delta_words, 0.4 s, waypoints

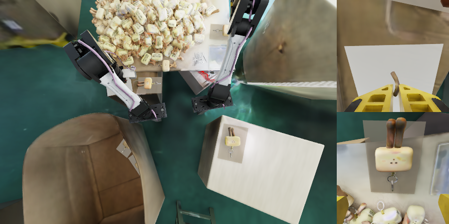R 320 733 654, 0 100 5, -8 5 -100, 94. L -353 817 317, -4 100 -3, 21 -2 -98, 5. Camera 866, -8 99 13, 100 8 0

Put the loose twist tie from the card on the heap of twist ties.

R right 0 tipaway 0 open 1 L right 134 up 32 away 49 tipnear 6 cw 25 tipright 4 close 5
